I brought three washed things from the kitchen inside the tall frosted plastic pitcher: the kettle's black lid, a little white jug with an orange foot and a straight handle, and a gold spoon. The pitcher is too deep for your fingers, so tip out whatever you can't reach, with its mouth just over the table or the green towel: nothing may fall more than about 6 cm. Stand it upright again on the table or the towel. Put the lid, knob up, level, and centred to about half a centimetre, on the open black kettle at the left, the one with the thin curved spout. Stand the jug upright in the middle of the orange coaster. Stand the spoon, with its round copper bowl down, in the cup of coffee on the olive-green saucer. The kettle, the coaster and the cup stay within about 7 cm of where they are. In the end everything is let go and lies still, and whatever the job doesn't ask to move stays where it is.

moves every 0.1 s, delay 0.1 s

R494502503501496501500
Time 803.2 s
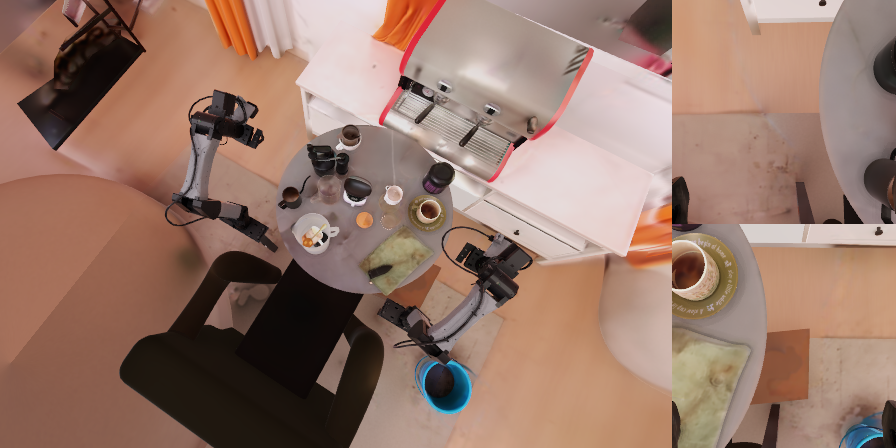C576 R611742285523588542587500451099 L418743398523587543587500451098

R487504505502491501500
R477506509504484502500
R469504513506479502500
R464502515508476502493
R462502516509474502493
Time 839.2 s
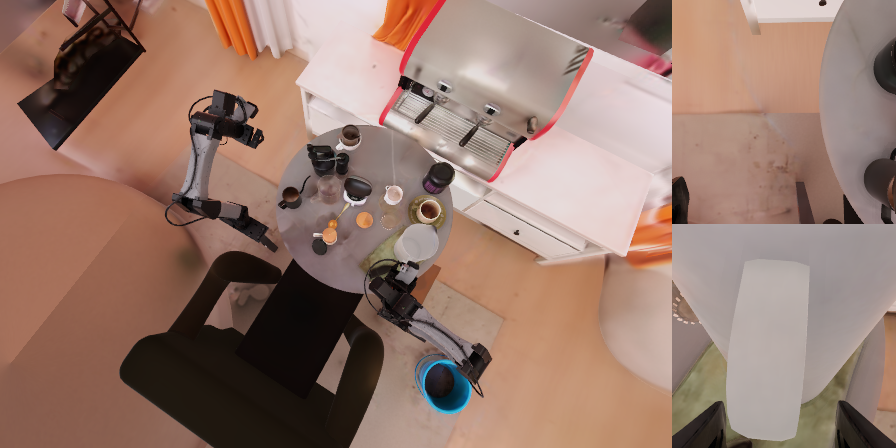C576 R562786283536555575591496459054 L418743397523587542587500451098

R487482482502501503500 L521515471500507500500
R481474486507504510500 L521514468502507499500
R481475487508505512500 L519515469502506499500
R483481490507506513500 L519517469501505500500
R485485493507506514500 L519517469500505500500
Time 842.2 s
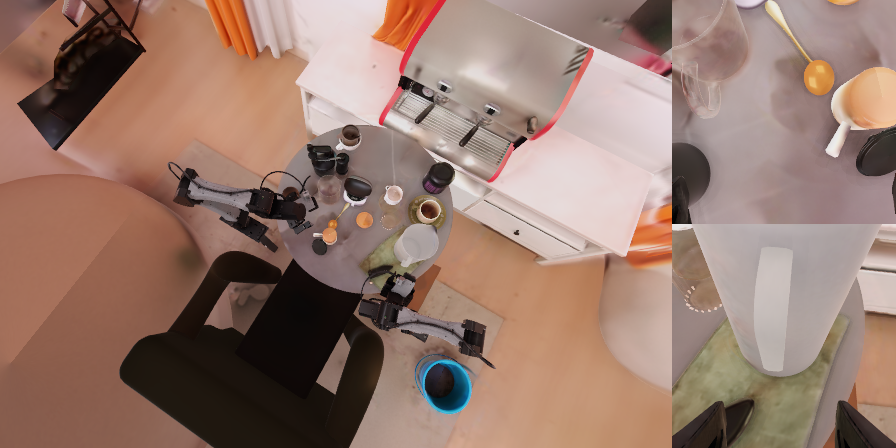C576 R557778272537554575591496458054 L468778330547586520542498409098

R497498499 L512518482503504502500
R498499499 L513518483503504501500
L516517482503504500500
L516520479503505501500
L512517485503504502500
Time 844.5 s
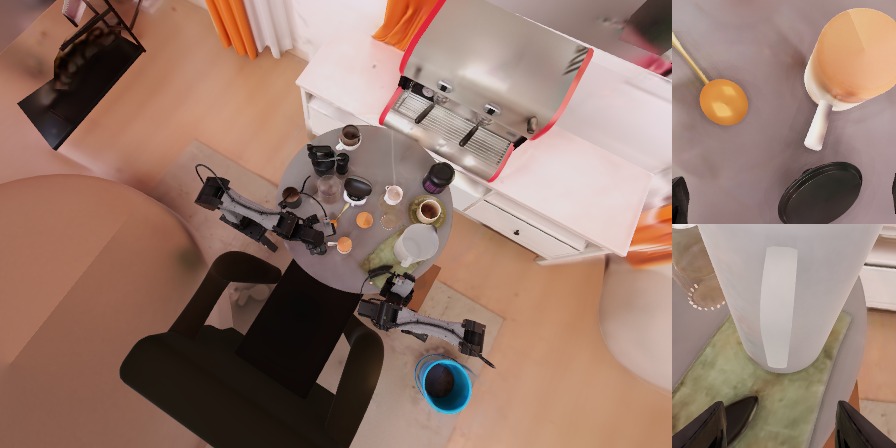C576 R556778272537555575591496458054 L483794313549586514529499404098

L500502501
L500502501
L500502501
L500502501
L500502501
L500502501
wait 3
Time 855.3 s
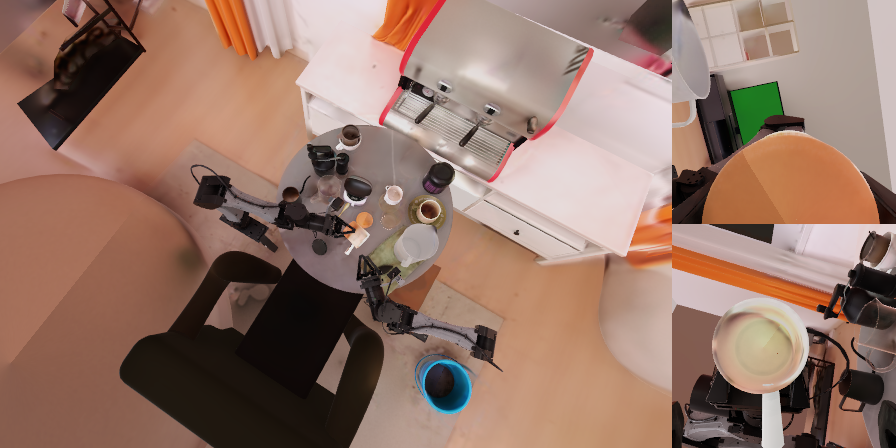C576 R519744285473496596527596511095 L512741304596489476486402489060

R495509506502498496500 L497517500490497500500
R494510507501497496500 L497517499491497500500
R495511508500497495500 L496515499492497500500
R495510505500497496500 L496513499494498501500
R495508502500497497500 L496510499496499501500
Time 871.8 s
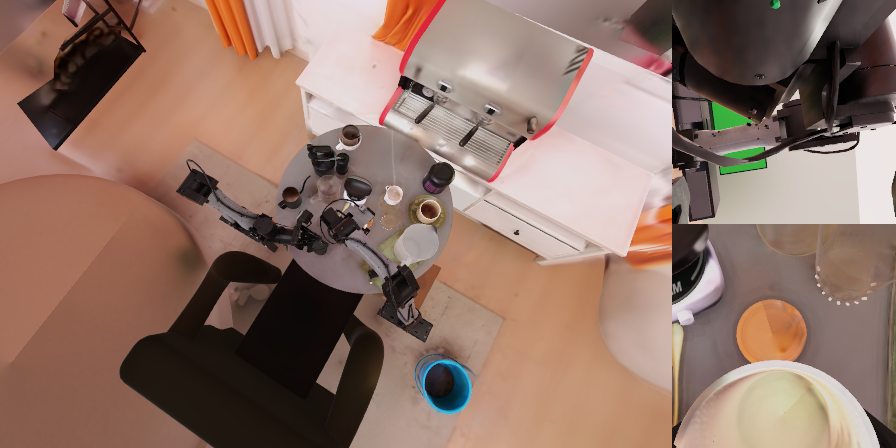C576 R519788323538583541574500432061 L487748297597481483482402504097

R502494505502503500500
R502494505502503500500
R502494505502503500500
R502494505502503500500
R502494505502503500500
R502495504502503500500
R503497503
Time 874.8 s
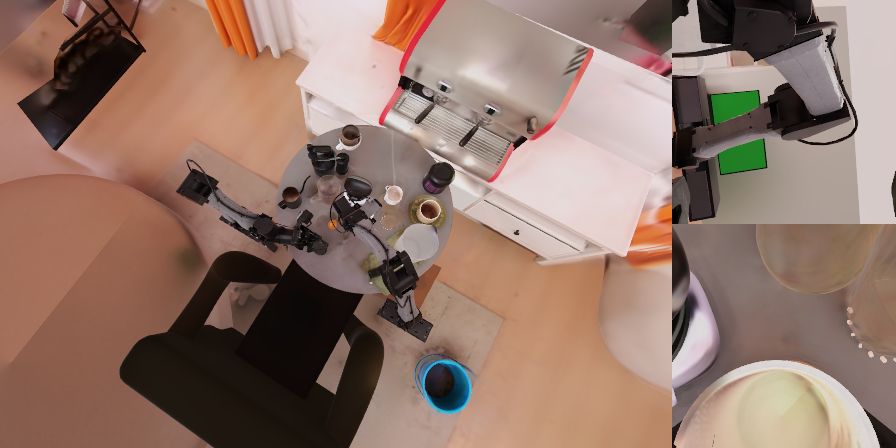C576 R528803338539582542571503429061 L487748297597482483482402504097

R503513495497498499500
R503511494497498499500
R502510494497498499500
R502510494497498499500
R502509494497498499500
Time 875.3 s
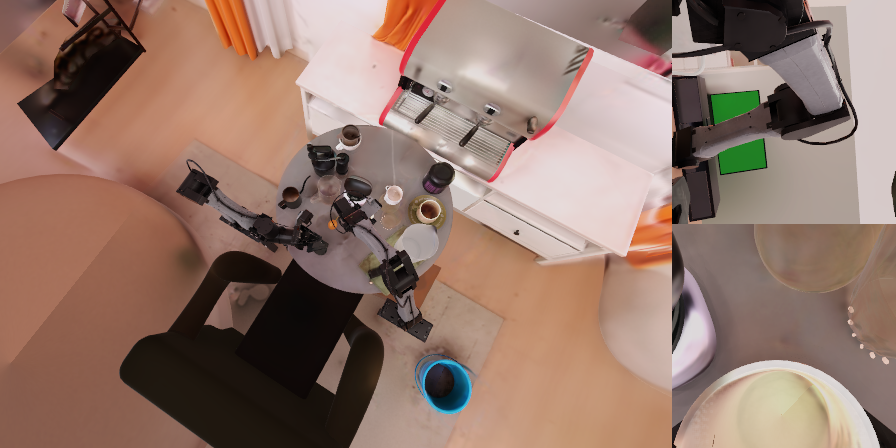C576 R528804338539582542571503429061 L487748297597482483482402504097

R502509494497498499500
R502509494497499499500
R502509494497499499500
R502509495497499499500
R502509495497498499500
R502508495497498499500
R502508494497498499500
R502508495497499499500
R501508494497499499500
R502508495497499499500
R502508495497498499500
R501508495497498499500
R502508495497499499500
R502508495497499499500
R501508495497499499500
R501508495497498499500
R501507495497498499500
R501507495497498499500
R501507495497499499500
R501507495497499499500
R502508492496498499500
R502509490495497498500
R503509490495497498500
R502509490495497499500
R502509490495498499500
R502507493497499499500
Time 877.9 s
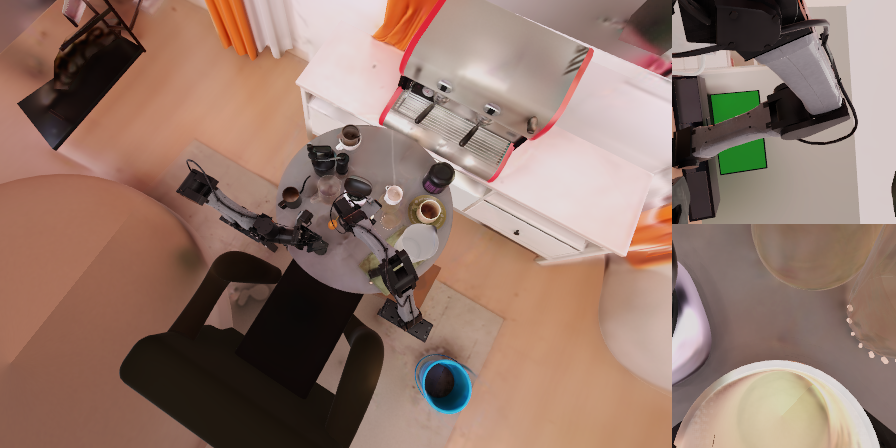C576 R528805338539582541571501430061 L487748297597482483482402504097

R501504497499499500500
R501504496
R501504496
R502505496
R502505496
R501505496
R501505496
R501505496
R501505496
R501504496
R502504496
R501502497
R500502497
R500501498
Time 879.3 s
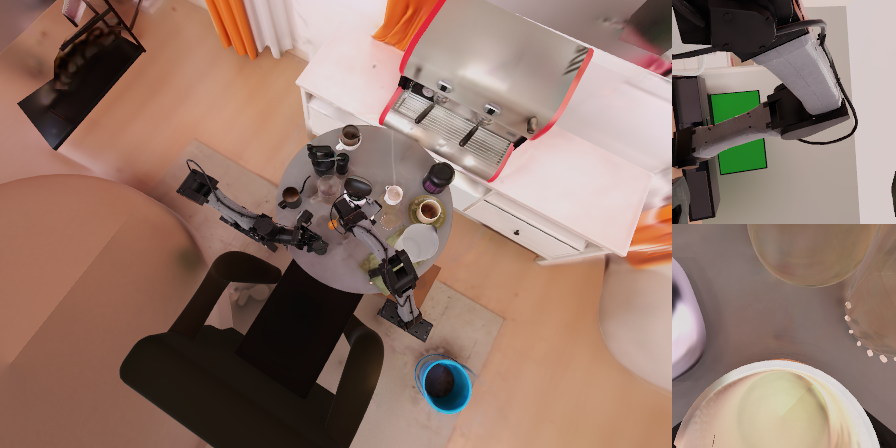C576 R528806337539583541571501430061 L487748297597482483482402504097

R500501498
R500501498
R500501498
R500501498
R500501498
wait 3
R500500499
R500501499
R500501499500500500534
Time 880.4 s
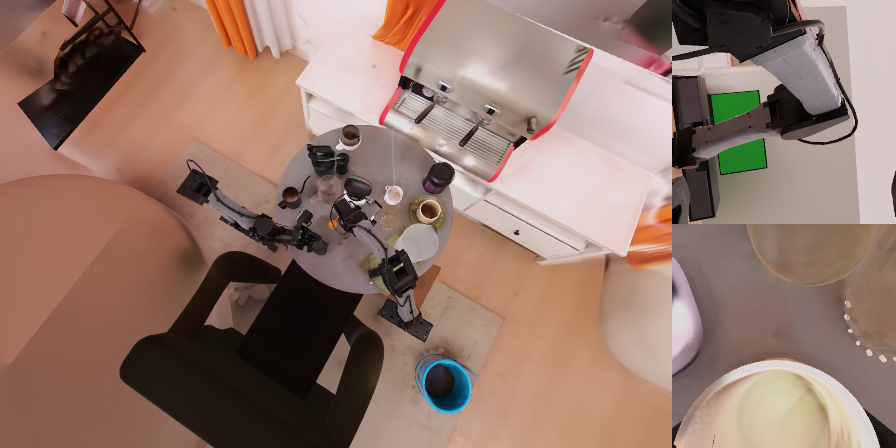C576 R529806337539583541572500431061 L487748297597482483482402504097

R500501499500501500534
R500500499500501500519
hold
hold
hold
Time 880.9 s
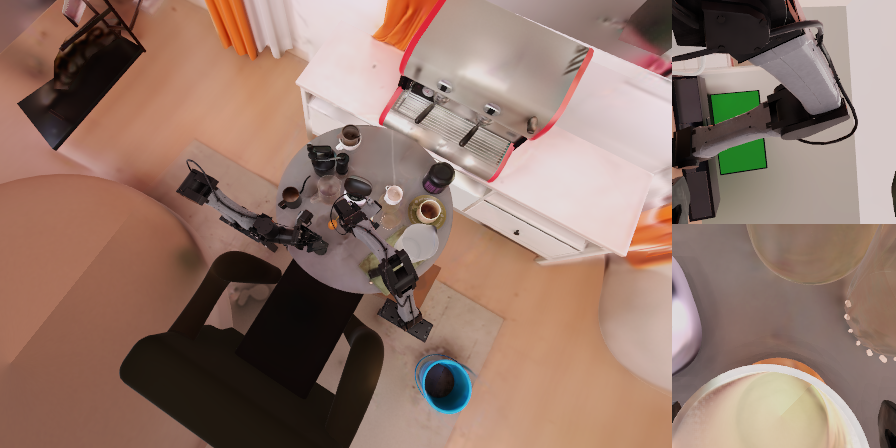C576 R529807337539583541572500431095 L487748297597482483482402504097

hold
hold
hold
hold
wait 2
R496492497 L492490498
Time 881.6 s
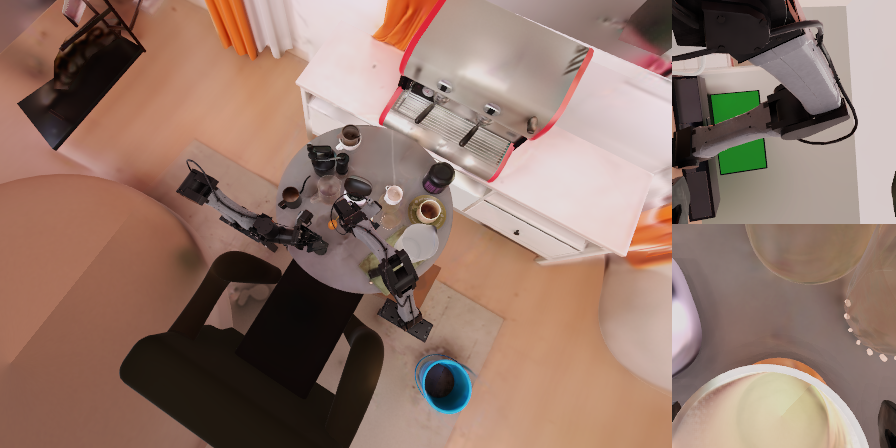C576 R529807337539583541571501430095 L487748297597482483482402504097

R492484493 L485480497
R487469491 L473459496499500497500
R478453491504499503500 L466441497497500494500
R471442490505500507500 L462432497497499493500
R468436489505501510500 L460430499497498494500
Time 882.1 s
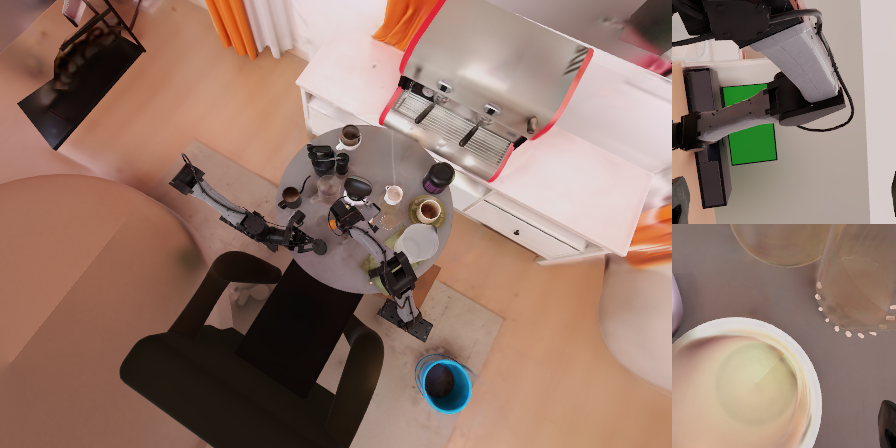C576 R528803331543584535571493430095 L480744294597488480488401501097

R463445488503502514500 L465440501497497495500
R459457485500503518500 L471448504497496495500
R465471487499502517500 L480464506498495497500
R463483485496503519500 L486474506498496498500
R460490480493503520500 L489478506498497498500
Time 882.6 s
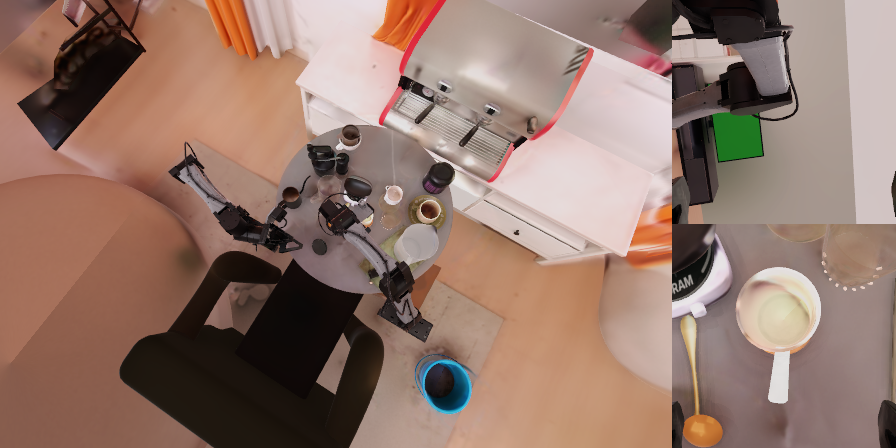C576 R516785325534588533571500429095 L467724291597484480484401503097

R463493482493502518500 L491481505498498498500
R459501480491502519500 L493483504498498497500
R457506478490502520500 L495486504499499497500
R462507481490501517500 L496488503
R461511479489501517500 L496488503
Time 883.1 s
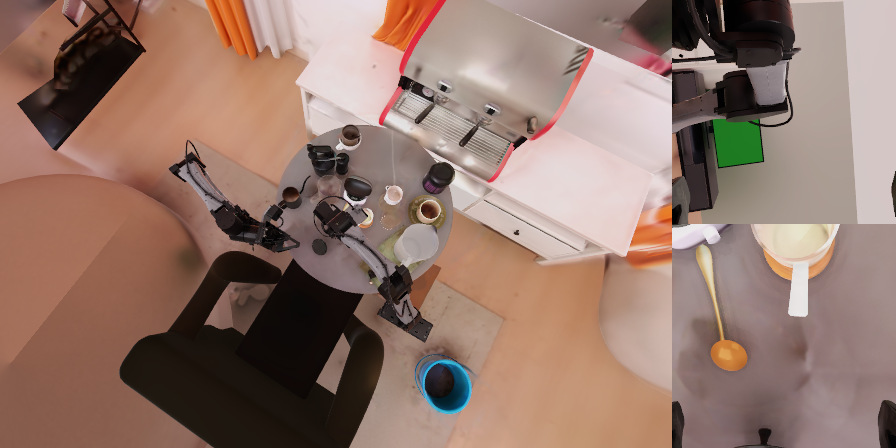C576 R505783318516596524567508426095 L465721292597484482484401502097

R458514479489501518500 L496488503
R460515481490501517500 L496488503498500498500
R462523477489501516500 L496488503498500498500
R466528477488501514500 L496488503498500498500
R470527477488501512500 L496488503498500497500
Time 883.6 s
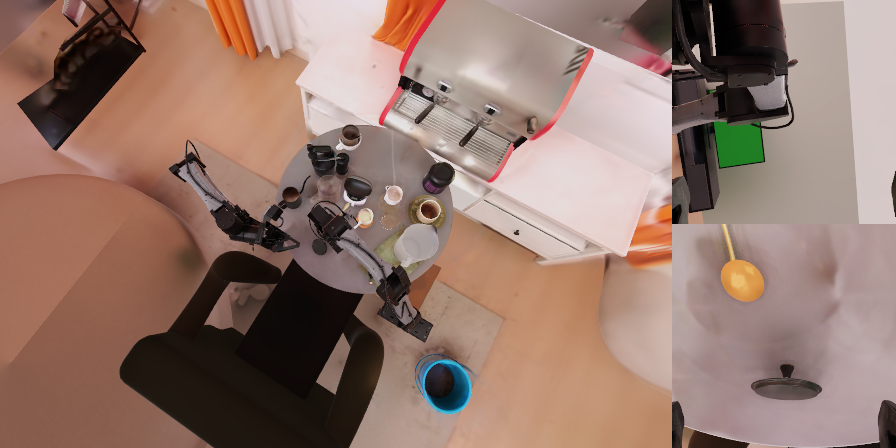C576 R490787311495599514563514424095 L465721292597484483484401502097

R477518482491500509500 L496488502498500497500
R482518485492500507500 L496490502
R484519487493500506500 L496490501
R486520488494499505500 L497490501
R487519489494499504500 L497490501
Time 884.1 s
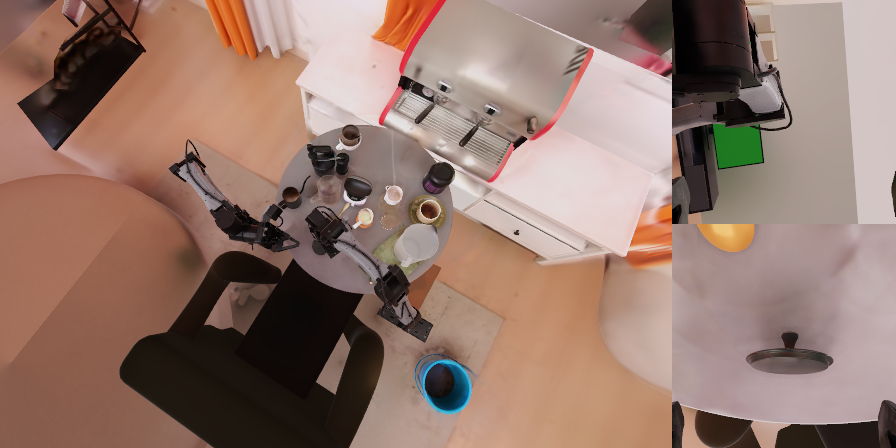C576 R484793307485599507560515421095 L465721292597484483484401502097

R488517490495499504500 L497491501
R489516491496499503500 L497491501
R492517491495499502500 L497491501
R492516492496498501500 L497491501
R492517493496498501500 L497491501
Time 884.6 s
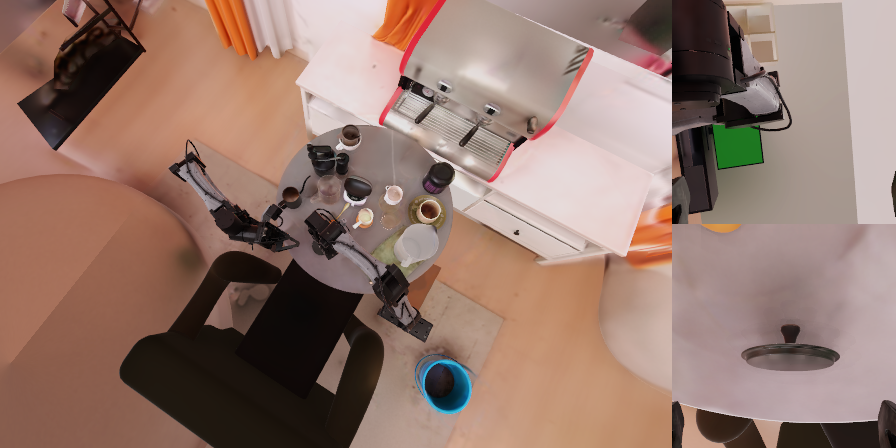C576 R482796306482598506559516421095 L465720292597483483483401502097

R493516493496498501500 L497492501
R495514493496498501500 L498495501
R495512493497498501500 L499498501
R495510494497499501500
R495509494497499500500
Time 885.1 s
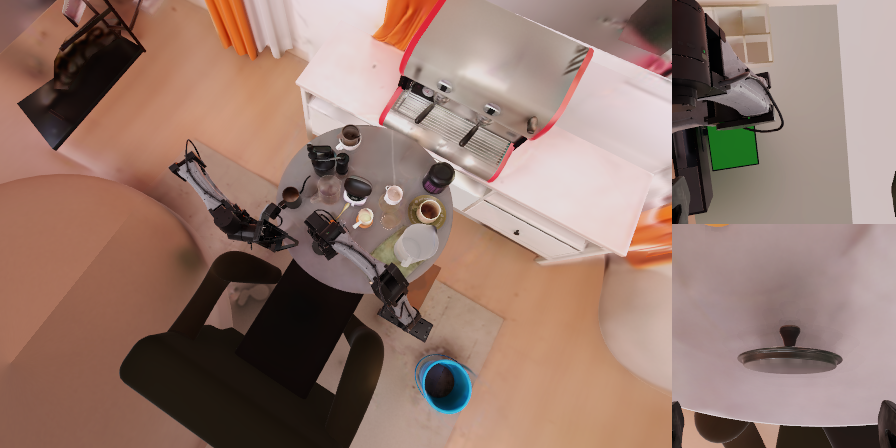C576 R481798306481598505559516421095 L464718293597482483482402503097

R495508494497498501500
R495508494497498501500
R495508494497498501500
R495508494498498500500
R496508495498498500500
R496508495497498501500
R496508495497498501500
R496508495497498501500
R496508495498498500500
R496508495
R496508495497498501500
R496508495497498501500
R496508495497498501500
R496508495497498500500
R496508495
R496508495
R496508495
R496508495
R496508495498498501500
R496508495498498501500
R496507495
R496506496
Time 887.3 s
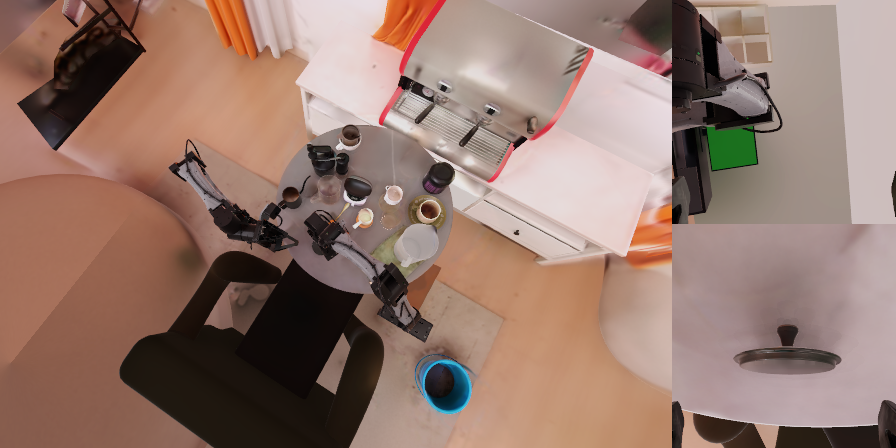C576 R481799305481598505559515420095 L464718293597481483482402504097

R496506496
R496506496
R497506496
R495515496498499500500
R494524497498499499500
R494531496498500498500
R495532495498500497500
R496527495498500498500
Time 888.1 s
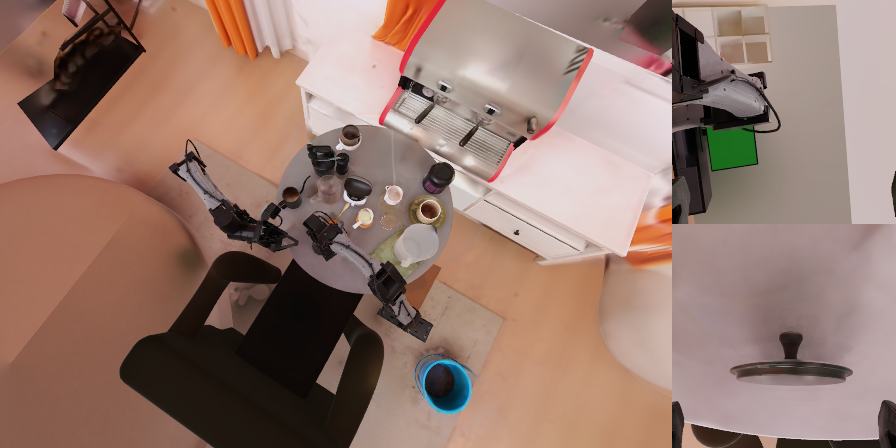C576 R479803306481598505559515421095 L464718293597481483482402504097

R497519497
R498516498
R498515498
R499517498
R499518497499500498500
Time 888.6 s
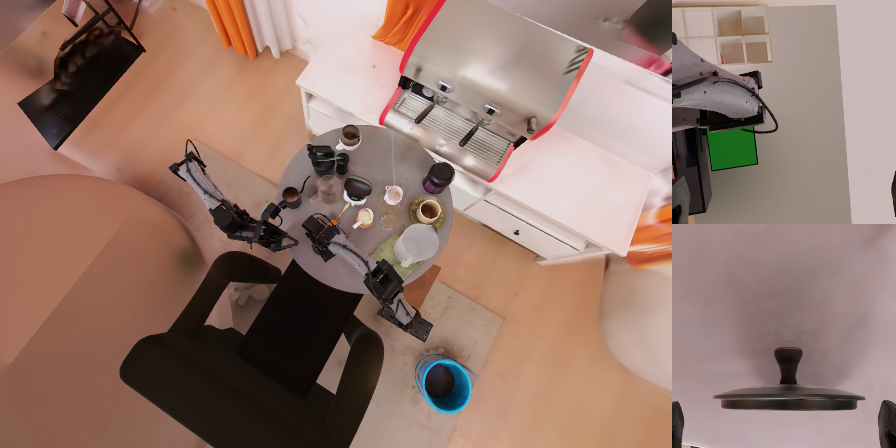C576 R478809305481598504559514420095 L464718293597481483482402504097

R499516497
R499515497
R499514498
R500512498
R500511497
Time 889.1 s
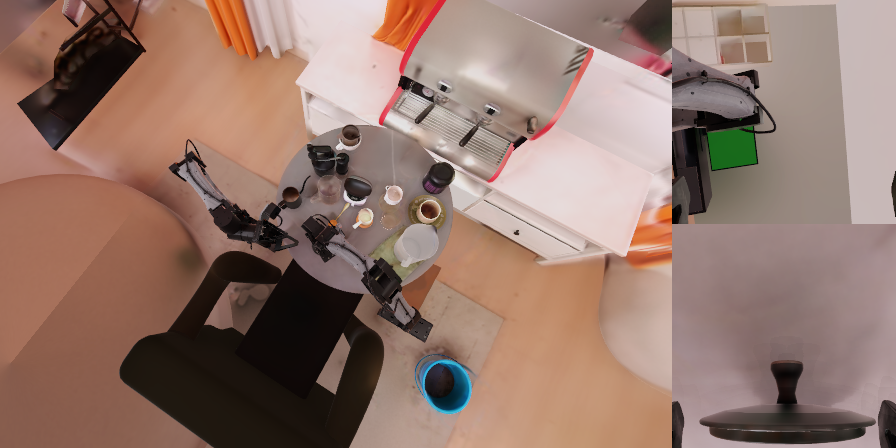C576 R477812305482598503558514420095 L464718293597481483482402504097

R500509497
R500509498
R500508498
R500508498
R500508498
R500508498
R500508498
R501507498
R501504499
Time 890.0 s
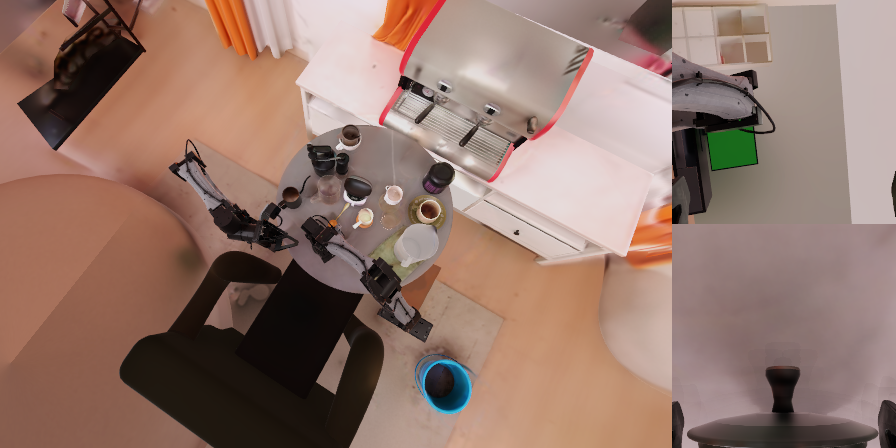C576 R477814304482598503559513420095 L464718293597481483482402504097

hold
hold
hold
R500501501500500500495
R500501500500500500495
R500501500500500500492
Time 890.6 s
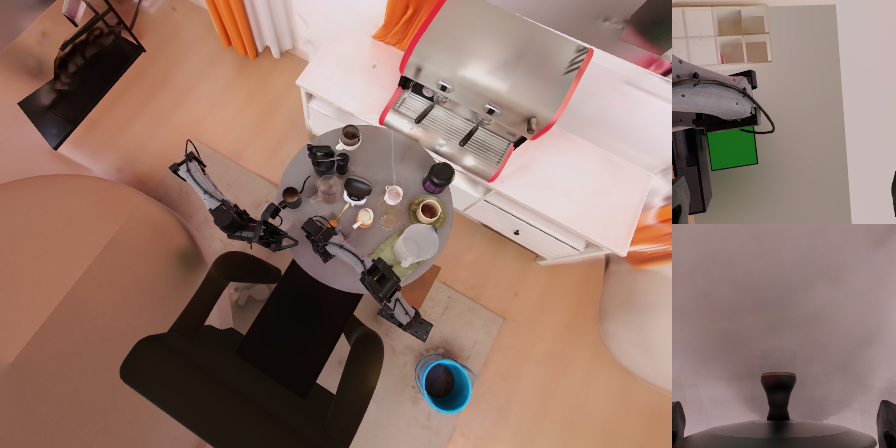C576 R477815304483599503559512420092 L464718293597481483482402504097

R500500500500500500492
R500500500500500499492
R500500500500500500492
R500500500500500500492
R500499500500500500492
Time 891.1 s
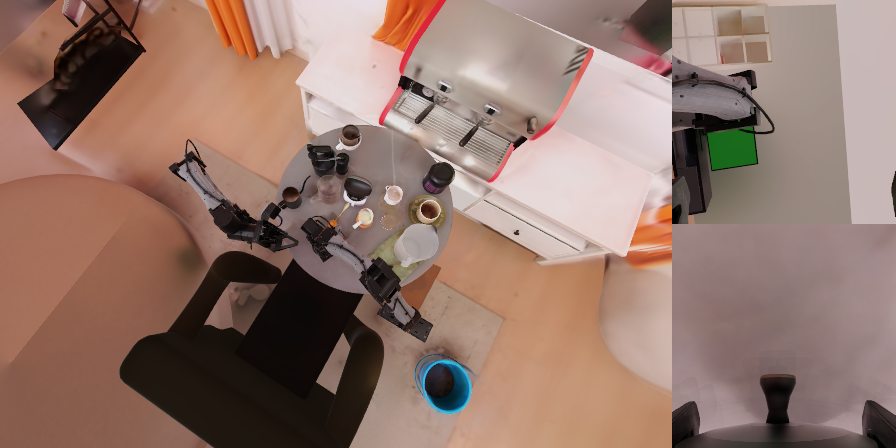C576 R477815304483599503559512420078 L464718293597481483482402504097

R500499500500500500492
R500499500500500500492
R500499500500500500495
R500499501500500500495
R500499501500500500506
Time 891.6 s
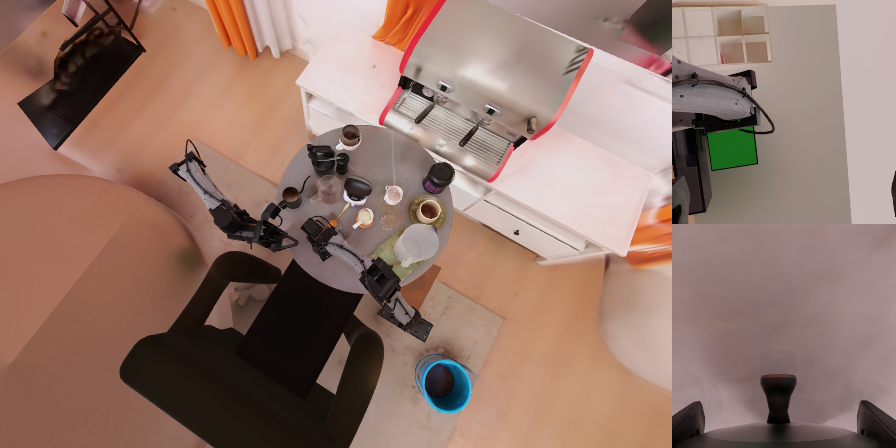C576 R477815304483599503559512420074 L464718293597481483482402504097

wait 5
R500491500 L504497503501503502500
R500483500 L508494506502505504500
R501472502504498501500 L511486508500509505495
R500462506509497504500 L510474508497513503495
R502455507515495506500 L512473508496517504492
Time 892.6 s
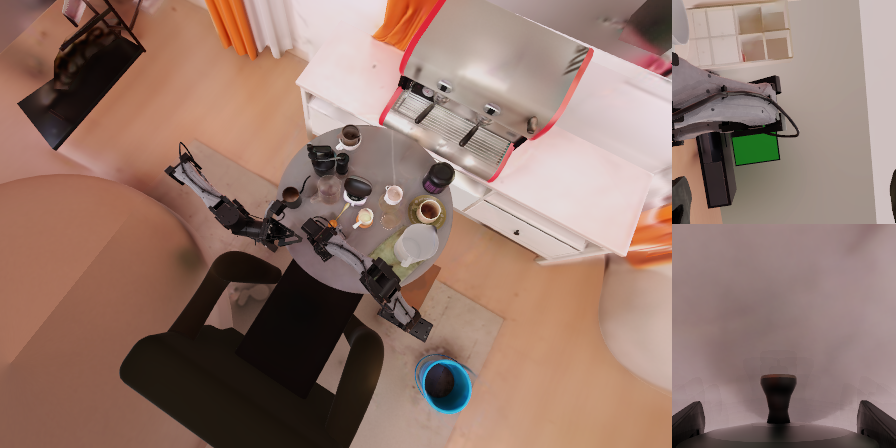C576 R479815303486599501559509420074 L467722296598490481489401497096

R507449505520492507500 L513477505498520505494
R511451504523490507500 L514482502498523507493
R515457503524489505500 L514487499500525508495
R518462502525489503500 L515496497501526509493
R519464502525489503500 L513498497501526508495
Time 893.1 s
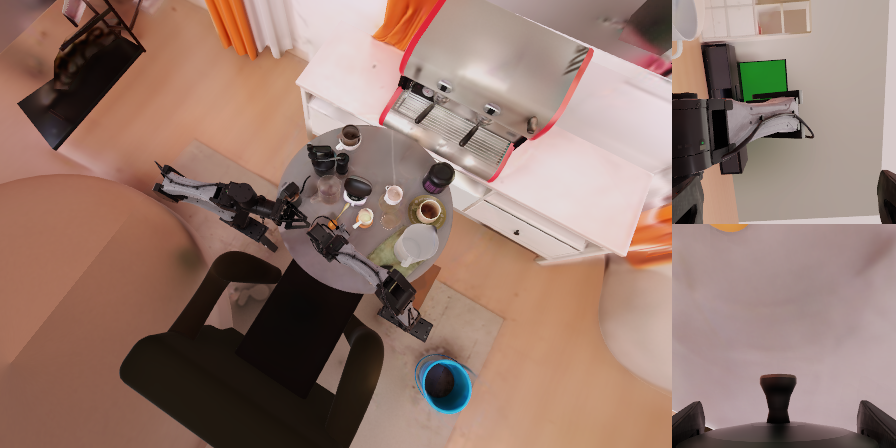C576 R482802305477595523564532430074 L476717306594502466501400497082

R519463502525489503500 L512500498501525508493
R519463502526489502500 L513503500502524508495
R519463502526489502500 L512501502503524506494
R519464501526489502500 L513503504504523506495
R520465501525489501500 L514507505504523505493
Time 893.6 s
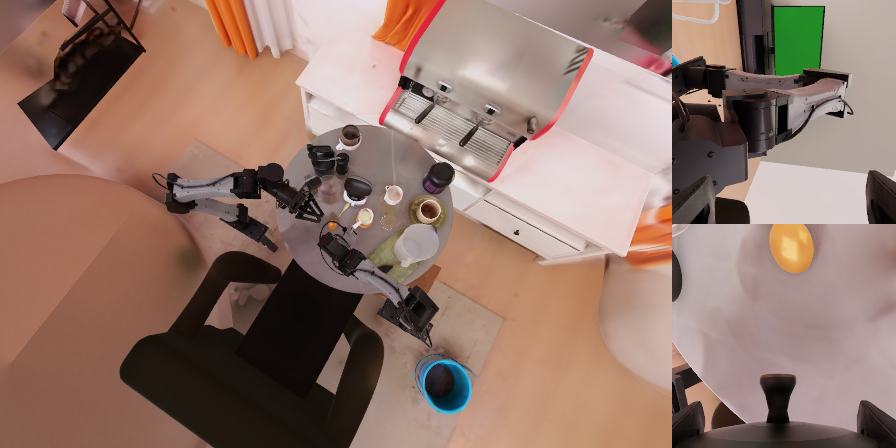C576 R488792306467582547568555452074 L485724311581520445519402494072

R521466500525489501500 L515508507504522504495
R521466501525489501500 L516511509505521503493
R521466501525489501500 L518513511505521501495
R522467502525490500500 L519516512505520499493
R522469502525490500500 L520519513506519498495
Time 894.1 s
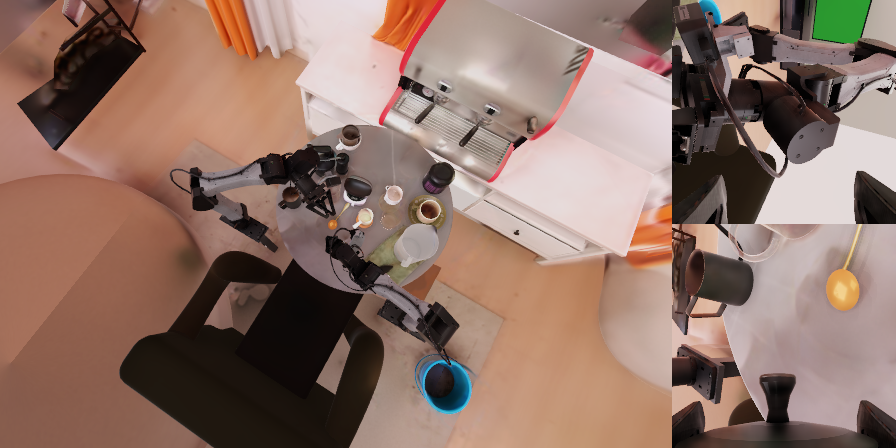C576 R494781306455561565569570482074 L492735317561534428536408486060

R517477500518493499500 L515510509505514495500
R515478499517492499500 L516511508505513493500
R513476499518491501500 L515512508504513495500
R512477498516492501500 L516513508504511496500
R511478496516491501500 L517516507504509496495
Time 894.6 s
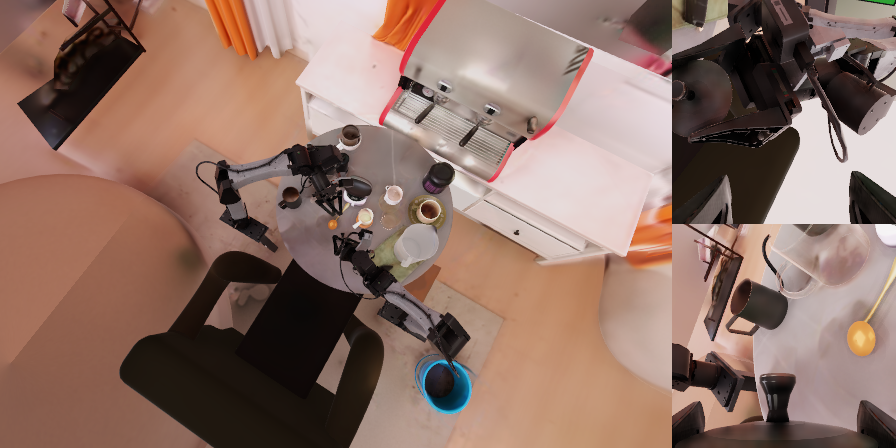C576 R500775307450545573568573502074 L497744320546540421539411477057

R509479496516491502500 L514512503503507495495
R510480496515491501500 L512509502502506496495
R507482495512492501500 L510508501501505498500
R505483495511492501500 L509507500501504498500
R505483495511492501500 L509505498501503498500
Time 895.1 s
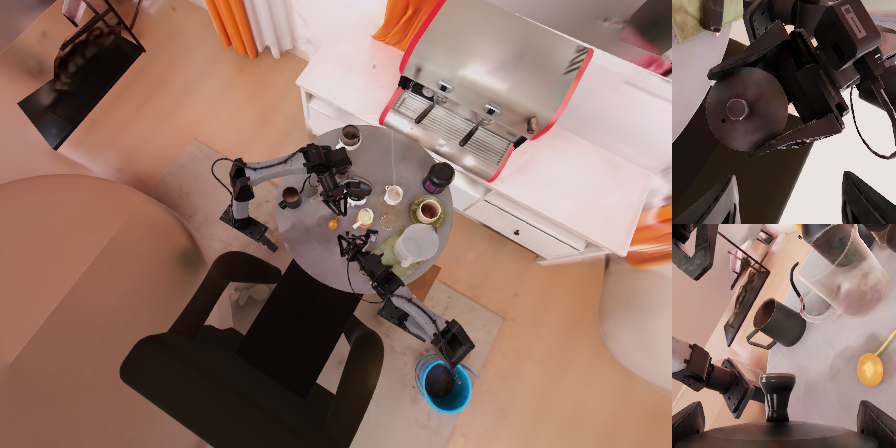C576 R504769308444532577567572518074 L501751321539543418537412471050

R505483495511493501500 L508504498
R505483494511493502500 L508505497500502500500
R503485494509494502500 L507504496
R504487495508494501500 L508504494
R504486495508494501500 L507502493
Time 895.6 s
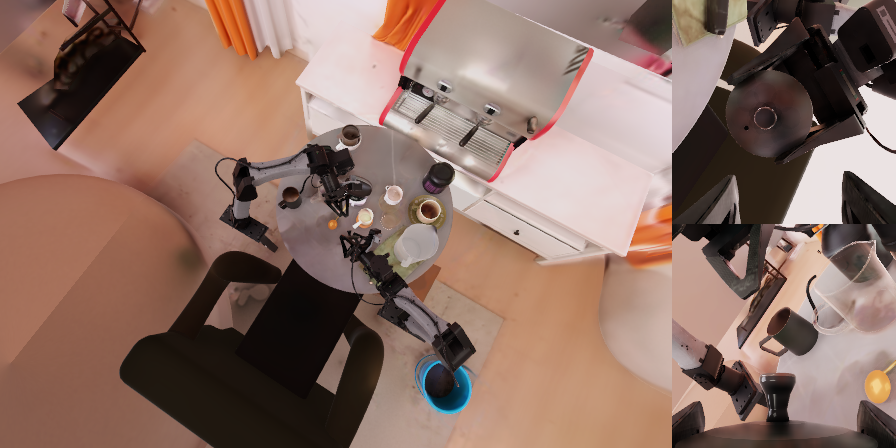C576 R506766308440523576564571529074 L503754321537543418536412470050

R503486495507495501500 L506502494
R501487494506496501500 L505502496
R501489494505497502500 L504503497
R502489495505497502500 L504503497
R501489495505497502500 L504503497
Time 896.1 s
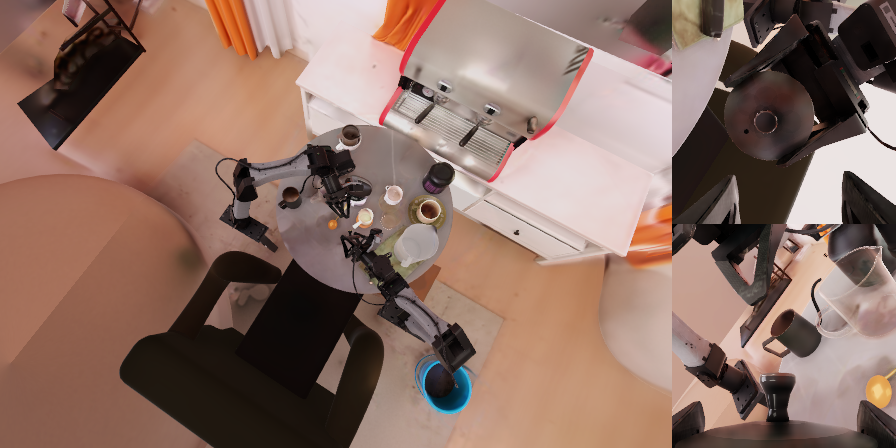C576 R507765308438521576564570532074 L504754320537543418534411469050

R501489495504497502500 L503503497
R502490496504497501500 L503503498
R502490496504497501500 L503503498
R502490496504498501500 L503503498
R502490495504498502500 L503503498
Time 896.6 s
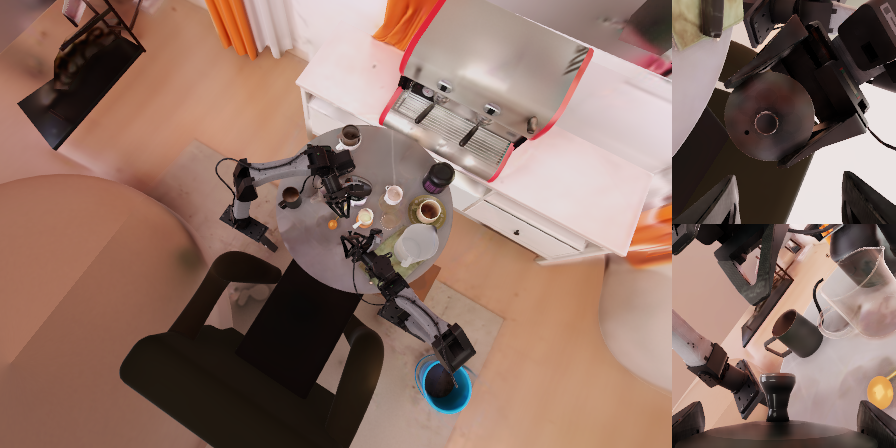C576 R506765308438521576564570533074 L504754320537543418534411469050

R502490496504498502500 L503503498
R502490496504498501500 L503503498
R502490496504498502500 L503501498
R502489496504498502500 L502499499
R502490496504498502500 L502497500
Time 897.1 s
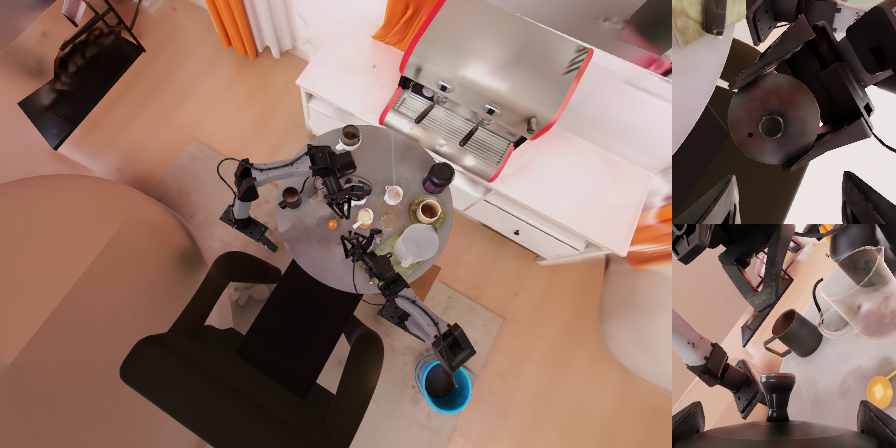C576 R507765308438521576564570533074 L504755320536543417536412470050

R502490496504498502500 L502497500
R502490496504498502500 L502497500
R502490496504498501500 L501498500
R502490496504498501500 L501498500
R501491496503498501500 L501498500
R501493497503498501500 L501498500
R501493497502498501500 L501498500
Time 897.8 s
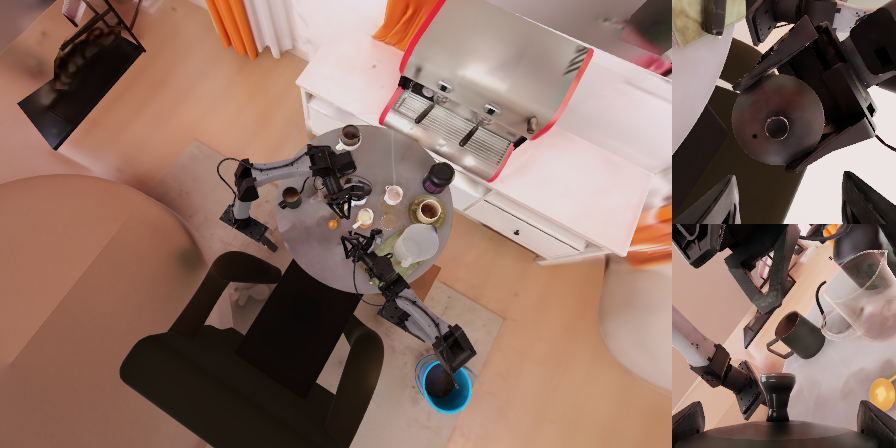C576 R507764307438520576563570534074 L504755320536543417536412470050

R501494497502498501500 L501498500
R501494497503498501500 L501498500
R501494497
R501494498
R501494498
R501494498
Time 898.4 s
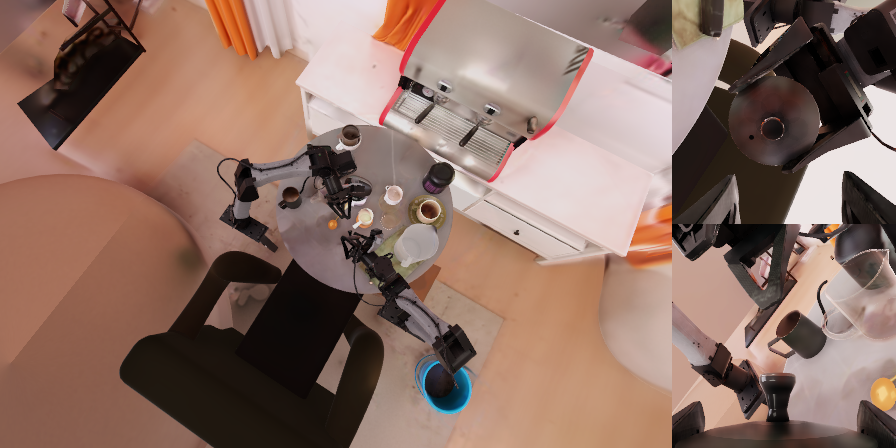C576 R507764307437519575563570535074 L504754320537543417535411470050

R501494498 L503506493501501500500
R501494498 L506512486501502500500
R501495498 L507516481500503501500
R501496498 L505521482499502504500
R500498499 L503523486499500506500
L501519491500499506500
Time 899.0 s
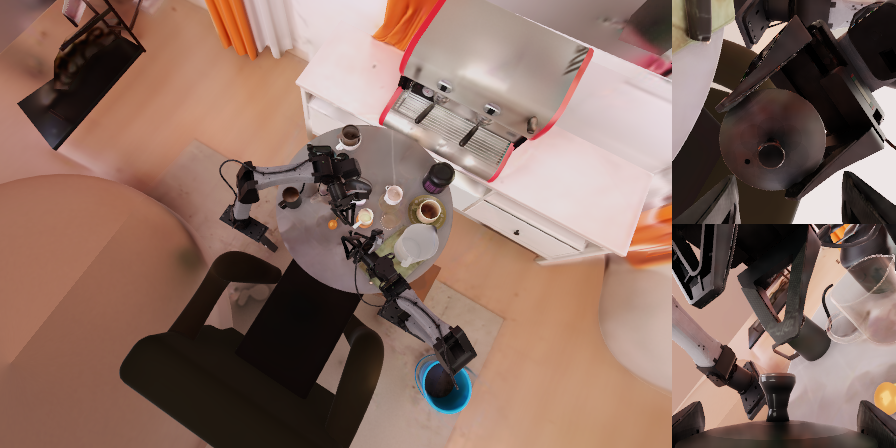C576 R507763307436517575562569537074 L508756314535542416530410467050

L499516493500499505500
L500514494500500504500
L499514493500500504500
L500514493500500504500
L500514494500500504500
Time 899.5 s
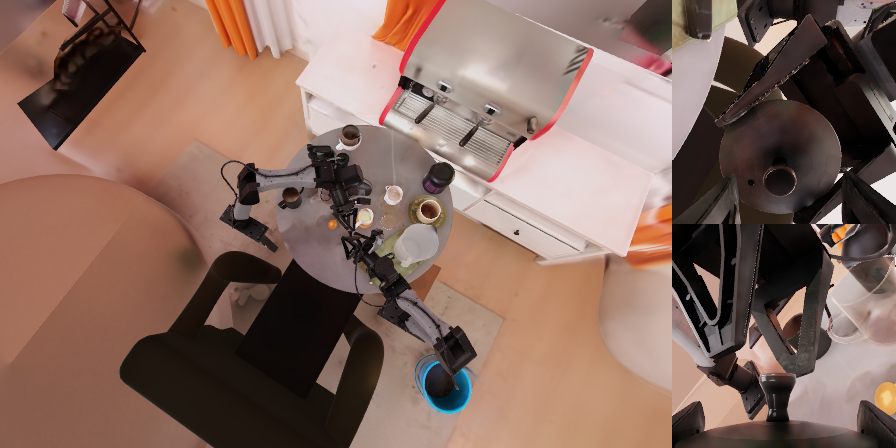C576 R507763307436517575562569537074 L509759310534543416532411467050

L500514495500499504500
L500514495500499503500
L498513496500499504500
L496510498500499504500
L496509500
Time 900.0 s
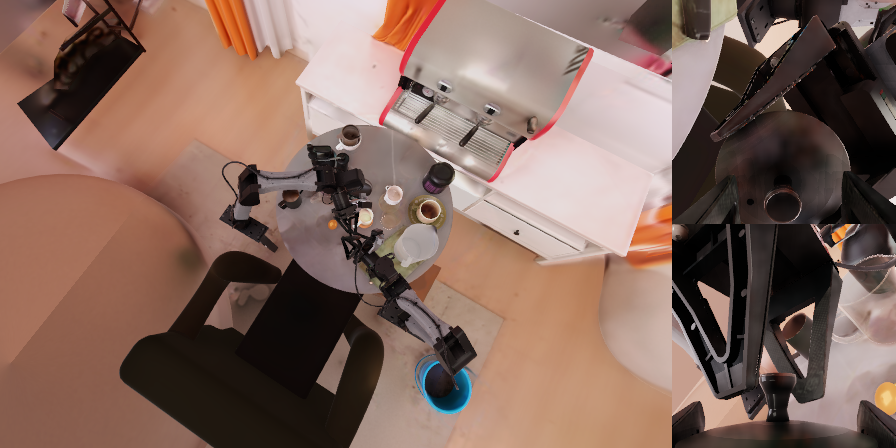C576 R507763307436517575562569537074 L510761308533543416532411467050

L497508501
L497507501
L497507501
L497507501
L497507501
L497507501
L497507501
L497506501
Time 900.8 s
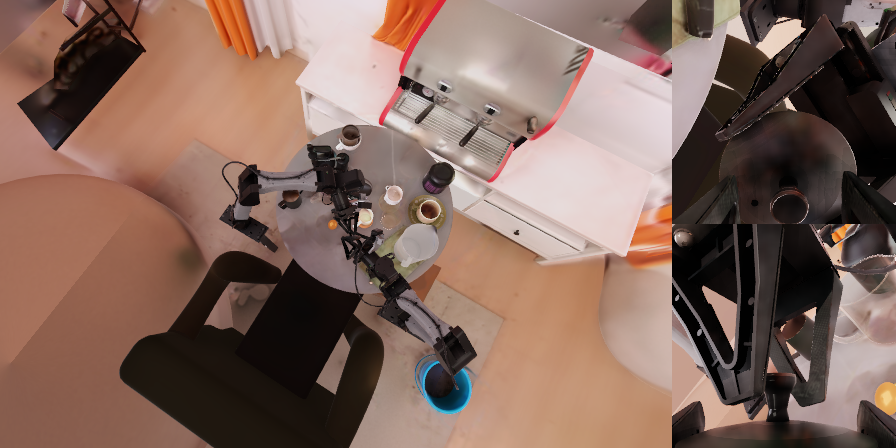C576 R507763307436517575562569537074 L510762308533543416534412468050

L498503501
hold
L499498501
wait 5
L500498500
L500498500
L499498500
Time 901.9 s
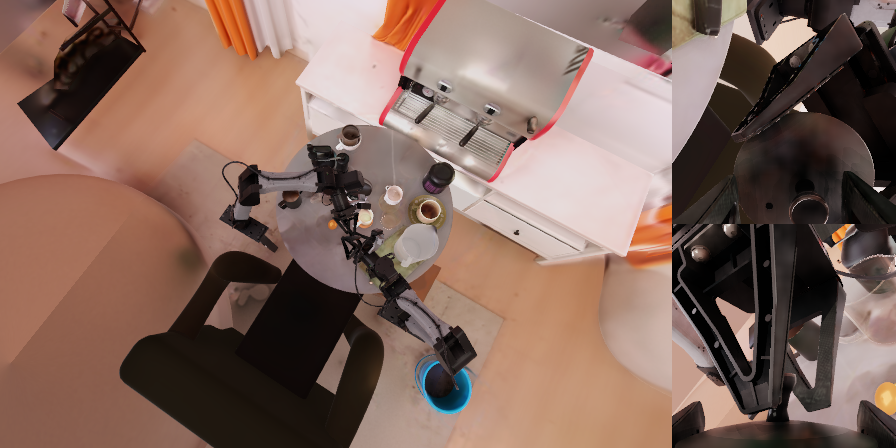C576 R507763307436517575562569537074 L510764308533544416535412468050

L499498500
L499497500
L499496500
L499496500
L500493499
L501490498
L501490498
L501490498
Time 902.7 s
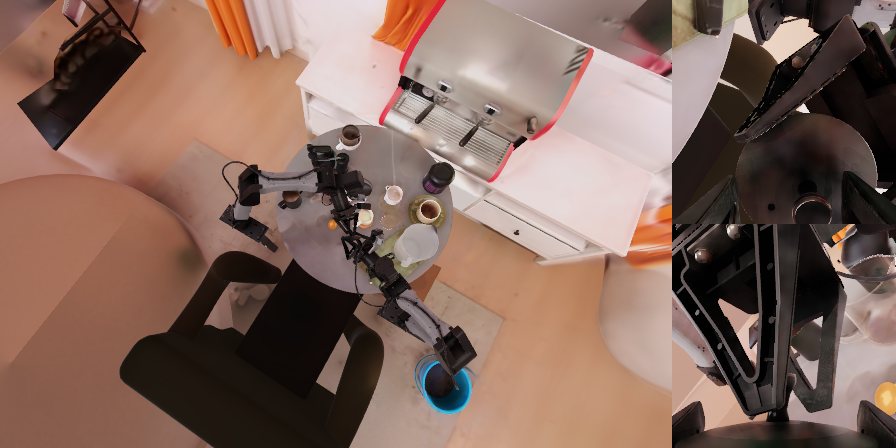C576 R507763307436517575562569537074 L509764308533544416536413468050

L501490498500501498495
L501490498500501498495
L502491498500501497491
L501493498500501498491
L501493498500501498491
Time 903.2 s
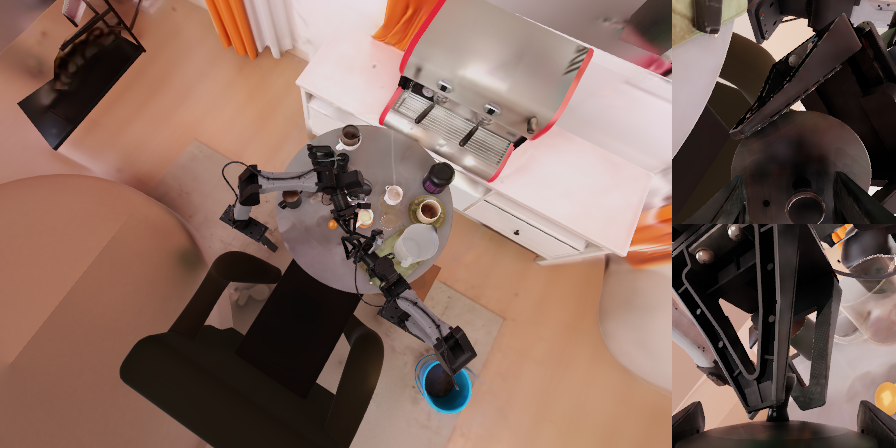C576 R507763307436517575562569537074 L509763308532544416537413468042

L501493498500501498491
L502493498500501497491
L502493498500501497491
L501494498500501498491
L501495498500501498491
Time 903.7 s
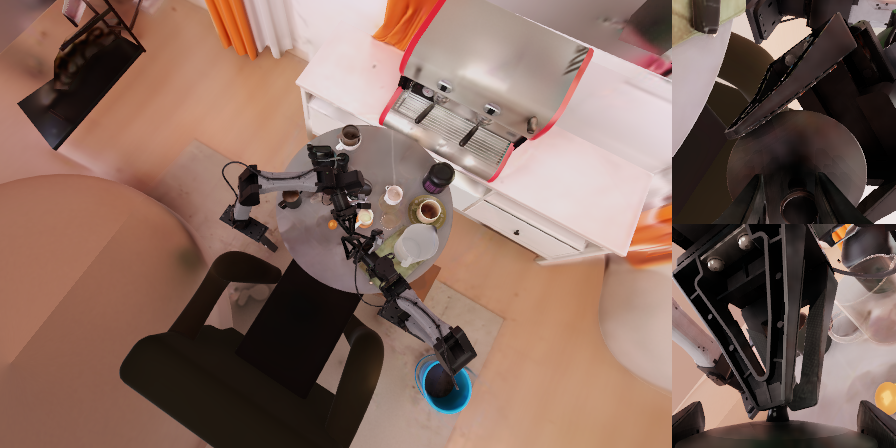C576 R507763306436517575562569537074 L509763307532544416536412468023

L501496499500500498491
L501497500501500499492
L500498500501500499493
L500497500501500499495
L500498500501500499495
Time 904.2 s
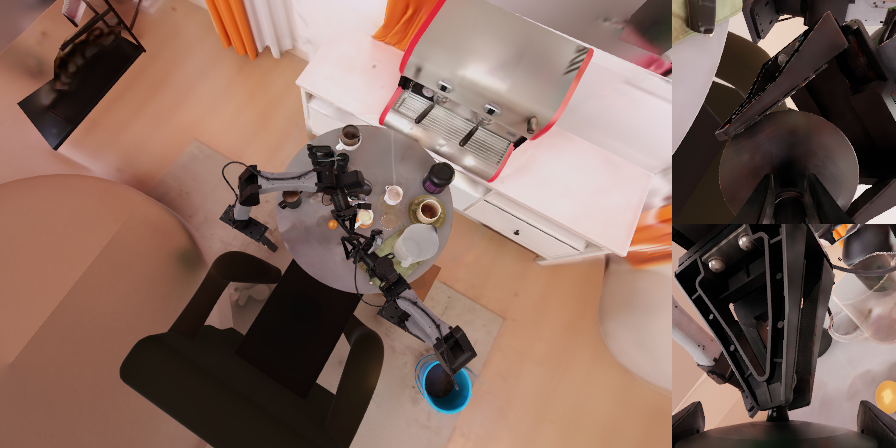C576 R507763306435517574562569537074 L510762307532544416535412468015

L500498500501500499506
L500498500
L500498500
L500498500
L500498500
L500498500
L500498500
L500498500
L500498500
L500498500
L500498500
L500498500
